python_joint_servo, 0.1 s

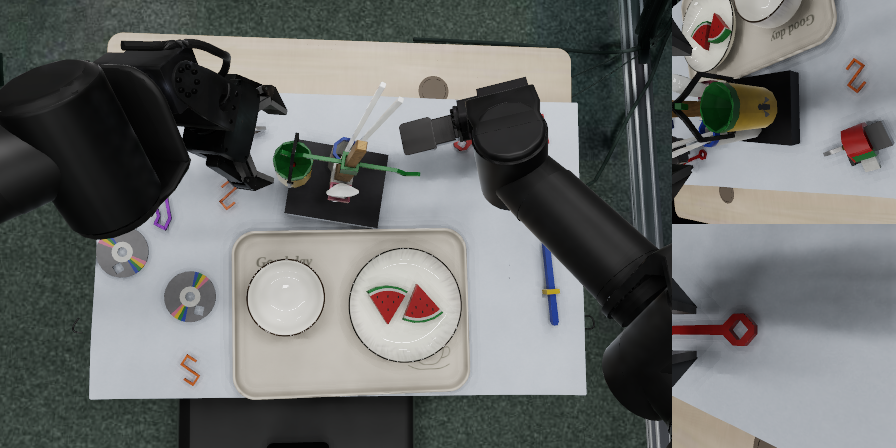R joints -51 -24 82 -50 33 27 62, 496 -305 28, 7 -35 -94, 98 20 0, 28. L joints -72 39 -89 -100 -153 -38 50, 430 44 224, -8 -48 -87, 98 -18 1, 78. Camera 298 16 867, 6 -8 -100, 1 -100 8
right.servo_j([-0.883, -0.422, 1.438, -0.881, 0.579, 0.478, 1.079])
right.gripper.move(0.028)
left.servo_j([-1.249, 0.680, -1.547, -1.750, -2.675, -0.660, 0.869])
left.gripper.move(0.078)

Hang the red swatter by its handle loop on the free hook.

right.servo_j([-0.877, -0.383, 1.436, -0.785, 0.566, 0.438, 1.045])
left.gripper.move(0.079)
